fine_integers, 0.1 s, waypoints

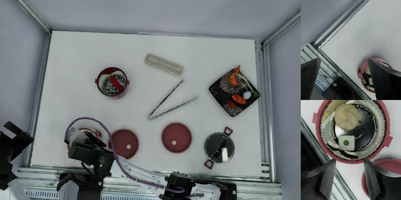R 151 257 104, 17 56 -81, 84 -51 -17, 53. L 170 488 256, 44 46 -77, 72 -69 0, 89. Camera 197 -1 1009, 21 1 -98, 6 -100 0
15146,25697,10389,-23297,-12329,-6058,5339,17021,48829,25639,-25108,-10784,-9033,8944

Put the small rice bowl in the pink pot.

18133,21044,12640,-23269,-12349,-6124,5492,17044,48739,25620,-25163,-10717,-9033,9040
